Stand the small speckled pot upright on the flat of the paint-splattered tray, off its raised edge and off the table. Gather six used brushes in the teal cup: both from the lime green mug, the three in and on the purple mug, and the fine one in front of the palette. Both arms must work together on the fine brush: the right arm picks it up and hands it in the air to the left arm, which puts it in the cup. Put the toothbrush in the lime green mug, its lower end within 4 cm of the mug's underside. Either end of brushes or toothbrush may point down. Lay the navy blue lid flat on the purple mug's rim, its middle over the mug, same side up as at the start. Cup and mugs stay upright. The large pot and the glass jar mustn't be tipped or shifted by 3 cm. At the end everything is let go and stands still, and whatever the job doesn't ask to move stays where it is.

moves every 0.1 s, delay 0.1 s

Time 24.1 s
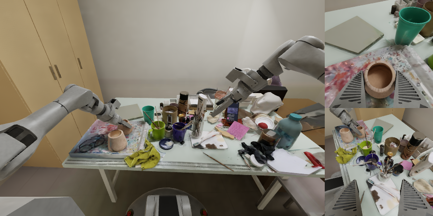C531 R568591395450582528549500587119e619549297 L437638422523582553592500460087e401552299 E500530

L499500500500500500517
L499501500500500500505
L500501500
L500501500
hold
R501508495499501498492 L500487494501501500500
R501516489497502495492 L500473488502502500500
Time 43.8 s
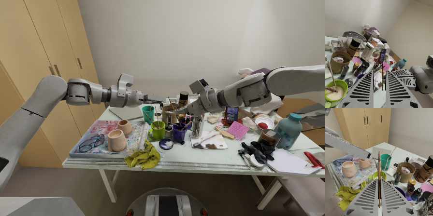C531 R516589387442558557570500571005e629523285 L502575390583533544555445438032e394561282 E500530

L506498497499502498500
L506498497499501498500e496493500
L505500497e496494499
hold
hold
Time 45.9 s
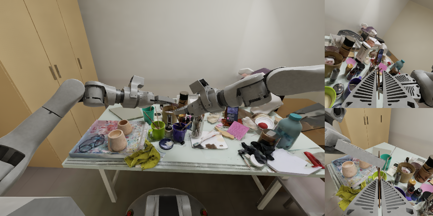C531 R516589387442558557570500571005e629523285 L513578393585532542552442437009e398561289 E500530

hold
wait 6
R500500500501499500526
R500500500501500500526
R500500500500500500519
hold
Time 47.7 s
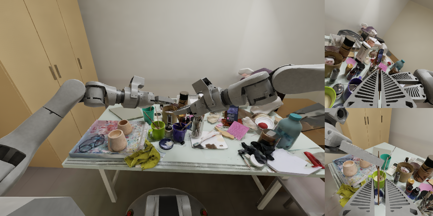C531 R520586385441558557569498572029e631523281 L513578393585532542552442437003e398561289 E500530

R519493495500497497500 L491496512501497504498
R518495497501498497500 L482493524502495507498
R518496499501498497500 L479489529503494509498
R511497498 L486493519502496506498
R513499500500498497500 L486492519502496506498
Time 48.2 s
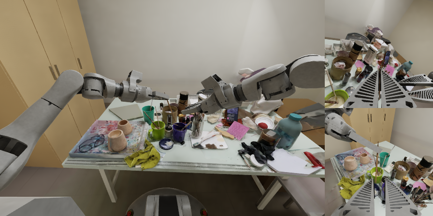C531 R528585383442560554565495576029e633524275 L507575403579538549562450439003e398556293 E500530

R518500501501497496500e501496494 L482494525502494508498
R522500502501497495500 L479489531503493509498
R514492505502498497500 L487492519502496506498e498481509
R515497503501498497500 L487492520502496506498e498479509
R519501501501496496500 L479490529502493508498
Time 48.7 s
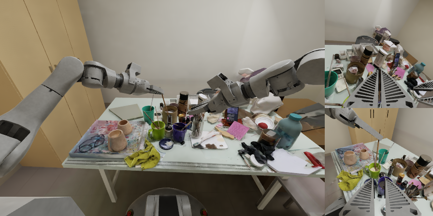C531 R535585382443563552561491579029e633524273 L500573412570545555571458443003e399550297 E500530

R522501502501496495500 L477486533503492509498
R515501502500498497500 L487491520502496505498
R516501502500498497500 L486494521502496506498
R521502501501496495500 L482498527502494509498e505481511
R524502502501496495500 L480494531503493510498e506478513
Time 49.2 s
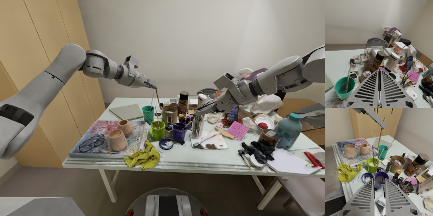C531 R545586383444568548554485583029e634525271 L491571426557552563582471450003e402542303 E500530

R524503502501496495500 L478494534504492509498
R525503502501496495500 L479501535504492509498
R522502501501496496500 L483506530504493509498
R522499503501495495500 L486512526503494508498
R523495505502495495500 L487520524503494508498
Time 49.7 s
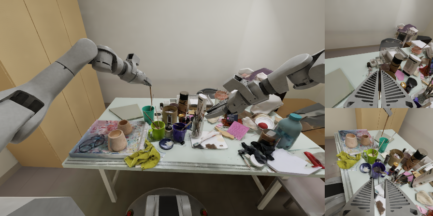C531 R556590382447572544547481586029e634525269 L482573440541556572590486459003e406537309 E500530

R521499504502496495500 L488522521502494507498
R521501502501496496500 L491526516501496505498
R522501502501495495500 L493532513501497504498
R522501503501495495500 L494533510501497503498
R521501502501495495500 L497536505
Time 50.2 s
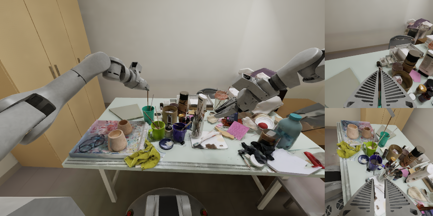C531 R568590384450577541537476590029e634525268 L477587449529557577594497466003e410540312 E500530

R521502501501495495500 L499538502
R519502501501495496500 L499539501
R513501501501497497500e500491500 L499527500
R510502501500498497500e500489500 L499521499
R510487509503497498500 L499520500
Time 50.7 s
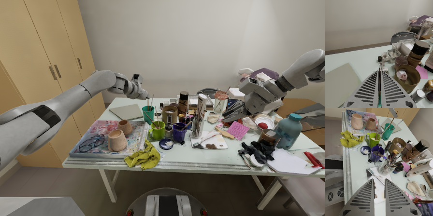C531 R577593383454580537529474592029e634524268 L477601450529557577594497467003e412545311 E500530

R509494505502497498500 L499521500
R509498502502498498500 L499517500
R506499501 L499514499
R505499501501499499500e500487501 L499512499
R504499501e500484502 L499510500
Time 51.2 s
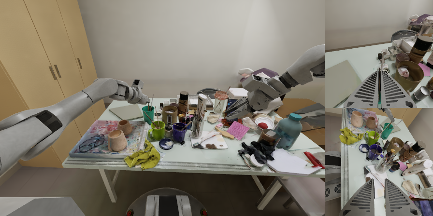C531 R580594383454581536526473593029e634522269 L477607450529557577594497467003e412547311 E500530

R504485510503498498500 L499509500
R503492506 L500509500
R503500501 L500509499
R502500500 L499508499
L499506500
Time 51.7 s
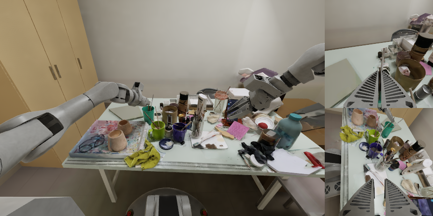C531 R583592385455581537524471593029e634517269 L477611450529557577594497467003e413549310 E500530

L499503500
hold
hold
hold
hold
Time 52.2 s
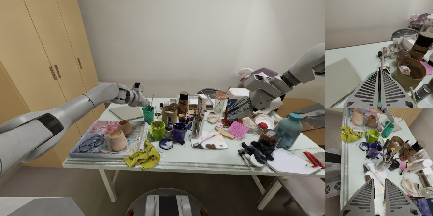C531 R583592385455581537524471593029e634518269 L477612450529557577594497467003e413549310 E500530

hold
L499501500500500501528
L500501500500500501528
L500501500500500501520
hold
hold
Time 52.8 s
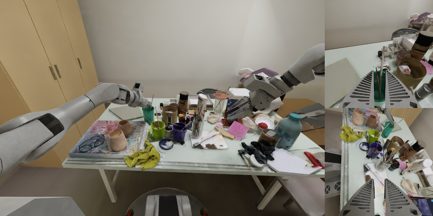C531 R583592385455581537524471593029e634518269 L477612450528557577594498467029e413549310 E500530

hold
hold
L499489490501501502500
L499478480501502503500
L504474475502504506500
L508477475503505509500
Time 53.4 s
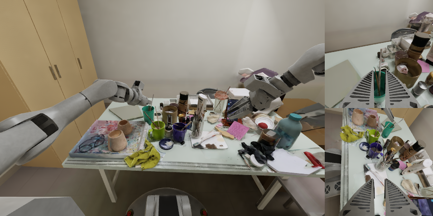C531 R583592385455581537524471593029e634518269 L477605444527557577593504464029e410548308 E500530

L517477476504507511500
L522476477505509514500
L525478478506510515500
L524479479507510515500
L514487487504506510500
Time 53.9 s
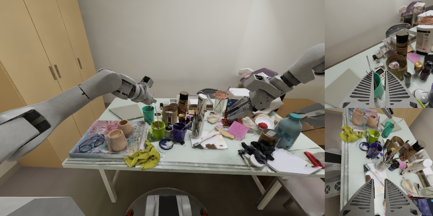C531 R583592385455581537524471593029e634518269 L488595432525557578583529452029e408545308 E500530

L515493487504506510500
L522497482505508514500
L529504477506510515500
L528507479506510515500
L519506485504507509500
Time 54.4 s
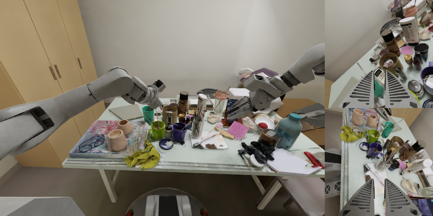C531 R583592385455581537524471593029e634518269 L498597423522556580566552445029e411542311 E500530

L519505487504506509500
L522512483505508512500e512491510
L520509485503507509500e509488509
L519501488505506509500
L524508483505508512500
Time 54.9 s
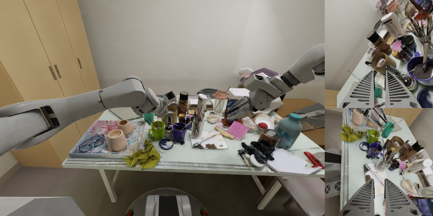C531 R583592385455581537524471593029e634518269 L506602416521554581549566443029e417540315 E500530

L520510484503507509500
L520506486504506509500
L523511482505508512500e524489513
L521510484503507509500e520485511
L521502489505506509496
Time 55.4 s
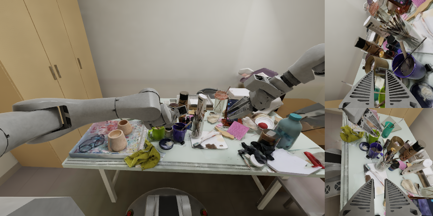C531 R583592385455581537524471593029e634518269 L515609408521554582529576442029e425539320 E500530

L524508484505507512500
L520510484503506509500e524491508
L520508486504507509500e526489508
L524509485505508512500
L520507487504506509500
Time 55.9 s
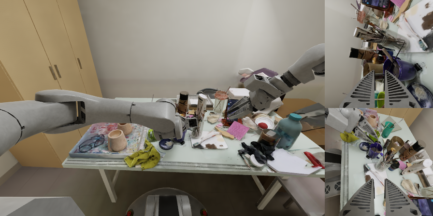C531 R583592385455581537524471593029e634518269 L526615400520552583505584447025e438535324 E500530

L520507486504506509500
L519511485504506510500e531493503
L520511485503506510500e533489503
L513502493502504505500
L511502493502503504500
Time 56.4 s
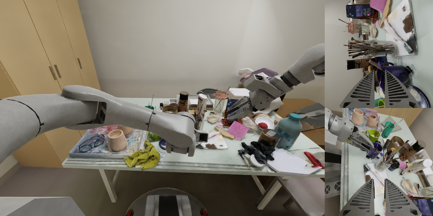C531 R583592385455581537524471593029e634518269 L534619394521549584487587452025e452534325 E500530

L509506492501503505500
L509506492501503505500
L507504494501502504500
L506504495501502503500
L505504495501502503500
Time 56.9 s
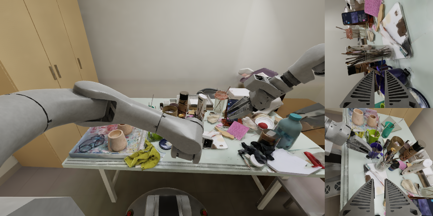C531 R583592385455581537524471593029e634518269 L538621391521549585479587455025e459532325 E500530

L505504496
L505503496500501502500
L503504495500501503500e514490498
L502503497e513488499
L504498500
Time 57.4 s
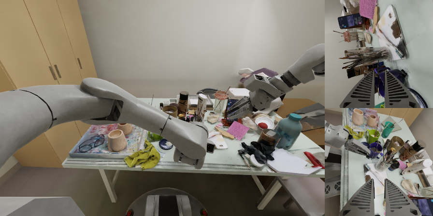C531 R583592385455581537524471593029e634518269 L540622389521549585474586457025e464530325 E500530

hold
L500502499
L499502499
L499502499
hold
hold
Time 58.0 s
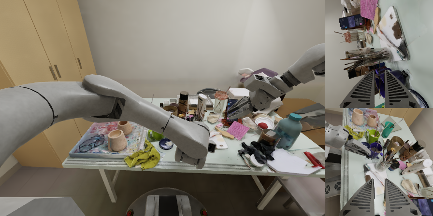C531 R583592385455581537524471593029e634518269 L540622389521548585474587457025e466528324 E500530

hold
L502506509
L505511519
L509510525
L509509525
L507504514501501500475e512493497
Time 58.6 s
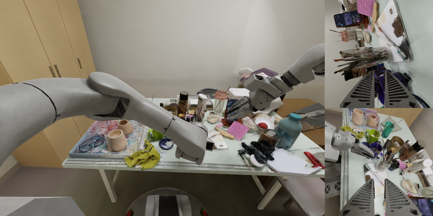C531 R583592385455581537524471593029e634518269 L541627396520549585474586456025e469527324 E500530

L504499505501501500475e506494498
L503497501500501499494
hold
hold
hold
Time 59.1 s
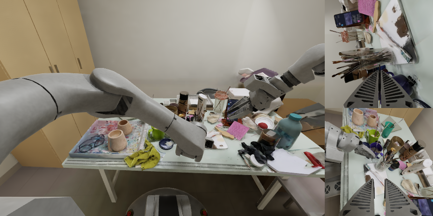C531 R583592385455581537524471593029e634518269 L542627399522548585475587457002e471525323 E500530

L501486497499498497499
L502470495498497494499
L502458496497496492499
L499456496497496491499
L498472499499497494499
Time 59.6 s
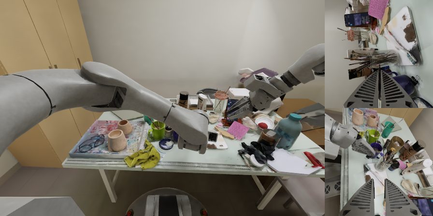C531 R583592385455581537524471593029e634518269 L544614396523550584486587452002e466520324 E500530

L497491502e498490500
Le503492499
L502495502
L501497501
hold
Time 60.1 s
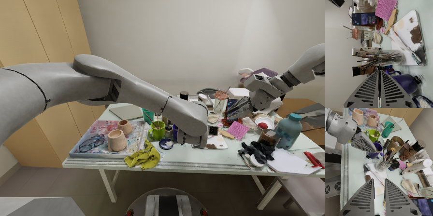C531 R583592385455581537524471593029e634518269 L543612396522550584488587452002e461516325 E500530

hold
L490488505497497493499
L479478510495494487499
L469473515494492484499
L466474515494491484499
L465475517493491483499
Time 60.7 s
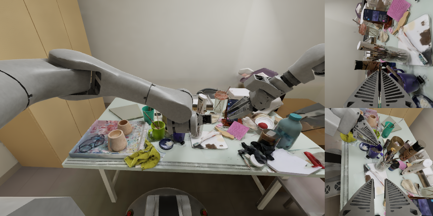C531 R583592385455581537524471593029e634518269 L534602400525551582510583445002e447513325 E500530

L465476518493492483499
L467477522494492485499
L470478524495493486499
L479484519497495489499
L480485521497495490499
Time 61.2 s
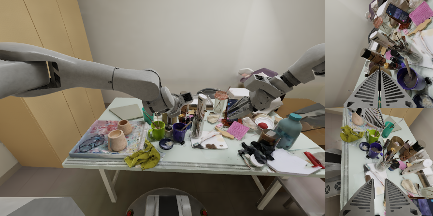C531 R583592385455581537524471593029e634518269 L521592409529553580537571440002e426509321 E500530

L480484524496494488499
L480484525497494489499
L479487525496494490499
L478488527496494489499
L479488525496495489499e482508492
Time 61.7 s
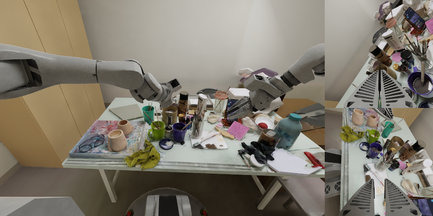C531 R583592384455581537524471593029e634518269 L512585420532552579555558440002e416509316 E500530

L478491523496495489499e483509492
L474494525495494489499
L477493524495494490499
L477491525496494489499
L476493525495494488499
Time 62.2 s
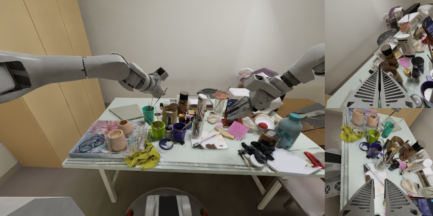C531 R583592384455581537524471593029e634518269 L502580432534552578570542442002e410511313 E500530

L476494523495495489499
L475494523496495489499
L474494525496494488499
L475496523496494489499
L476502522496495489499
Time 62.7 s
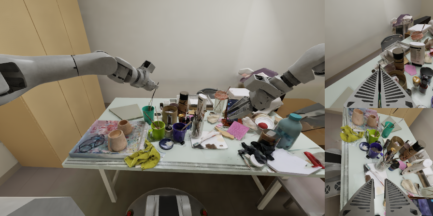C531 R583592384455581537524471593029e634518269 L490577444537550578582523447002e408513312 E500530

L475507524495495488499
L482507515497496493499
L489516510498497495499e501516502
L492527510498498495499e503522504
L492528505497499497499
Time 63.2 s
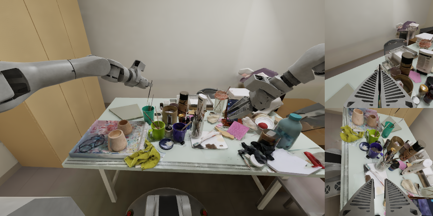C531 R583592384455581537524471593029e634518269 L482580451539548578587510451002e408517312 E500530

L498528501
L501529501
L501537499
L501525499
L501520499
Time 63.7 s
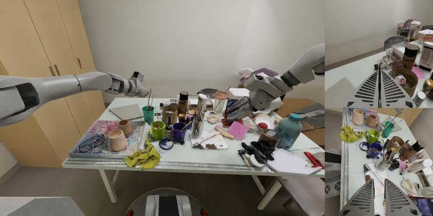C531 R583592384455581537524471593029e634518269 L480594453539549578587507452002e410524314 E500530

L501519500
L501521499
L501516499
L502513499
L501511499
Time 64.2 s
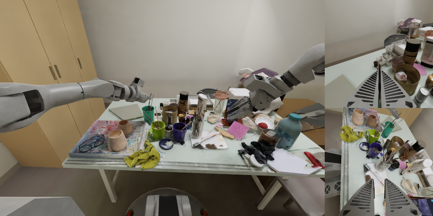C531 R583592384455581537524471593029e634518269 L480602453539549578587507452002e411528314 E500530

L501510499e500509499
L501509499e500509499
L501512497
L501511498
L501506499
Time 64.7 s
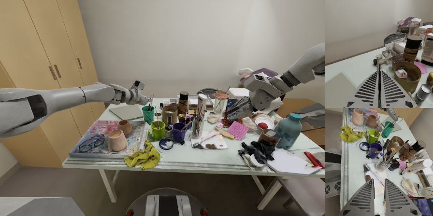C531 R583592384455581537524471593029e634518269 L480606452539549578587507452002e412531314 E500530

L502504499
L501502500
hold
hold
hold
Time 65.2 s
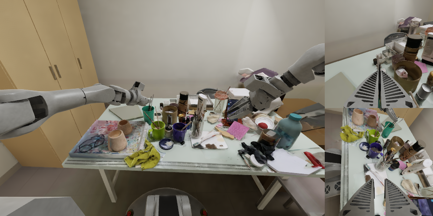C531 R583592385455581537524471593029e634518269 L480607453539549578587507452002e412532315 E500530

hold
hold
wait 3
L500500500500500500529
L500500500500500500529
L500500500500500500520
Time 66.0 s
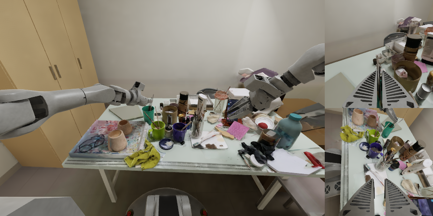C531 R583592384455581537524471593029e634518269 L480607452539549578587507451027e412532315 E500530

hold
hold
hold
hold
L499489488
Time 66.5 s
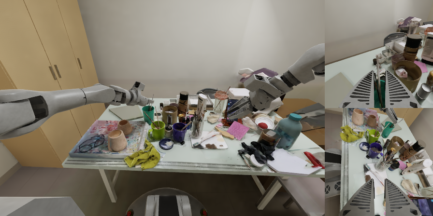C531 R583592385455581537524471593029e634518269 L480607452539549578587507451029e412531314 E500530

L499478477500500502500
L503472472500501505500
L511471471499502507500
L519477473499503507500
L524482475500503507500
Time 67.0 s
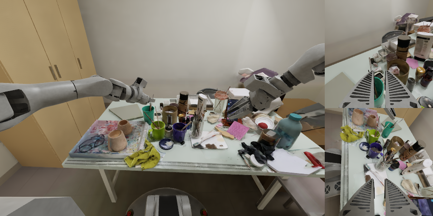C531 R583592384455581537524471593029e634518269 L484598441538553576585513449029e405526310 E500530

L524488477499502507500
L527492477499502507500
L530493477499503507500e509499507
L532495476499504507500e511501508
L521502482499503504500
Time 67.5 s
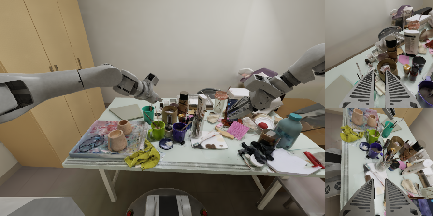C531 R583592384455581537524471593029e634518269 L497593430533558574581523445029e407522312 E500530

L521502482499502504505
L525500480499502506505
L533498475499503507500
L522497484499502504500
L522498483499503505500
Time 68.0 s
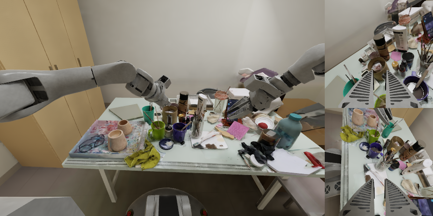C531 R583592385455581537524471593029e634518269 L509594420531563572576530442033e415521317 E500530

L525499480499503507500
L531500476499503507500
L520500484500502504500
L520505485499503505500
L524510481499503507500
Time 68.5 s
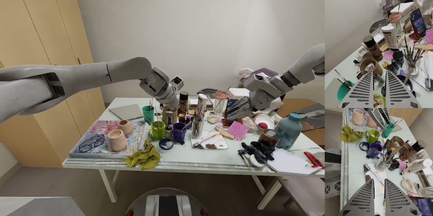C531 R583592385455581537524471593029e634518269 L519595412527566570571536439033e423520321 E500530

L527510480499503507500
L525516482499503507500
L523521484499503508500
L523522484499503507500
L515513489499502504500
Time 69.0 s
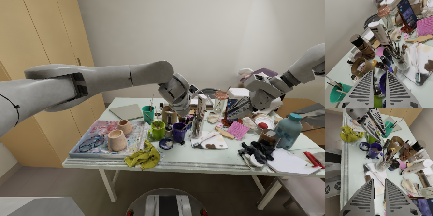C531 R583592385455581537524471593029e634518269 L532603404521570568562544435033e437521325 E500530

L510513492499502503500
L507516494499501504500
L508516494499501504500
L507512495500501503500e514495501
L505509496500501502500e511493501
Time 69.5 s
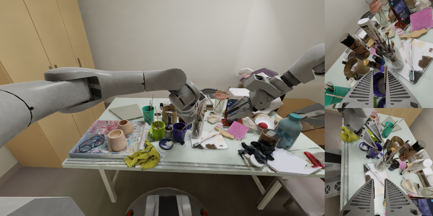C531 R583592385455581537524471593029e634518269 L535610401519572567559546433033e444522326 E500530

L506503498500501501500
L505504498
L504505497499500501500
L503505497499500502500
L503506497
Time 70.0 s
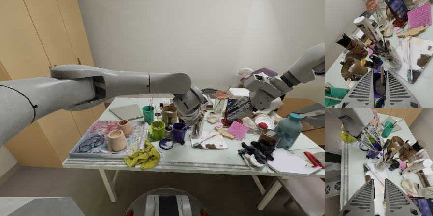C531 R583592385455581537524471593029e634518269 L538613400518573566557547433033e449521326 E500530

L502506497e507492500
L501504498e504492500
L502497500
L501498499
hold
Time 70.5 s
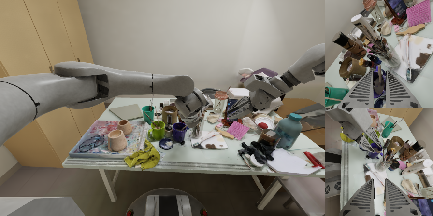C531 R583592385455581537524471593029e634518269 L538615400517573566556548432033e451519326 E500530

hold
hold
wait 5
L501508508
L503516515
L504522518
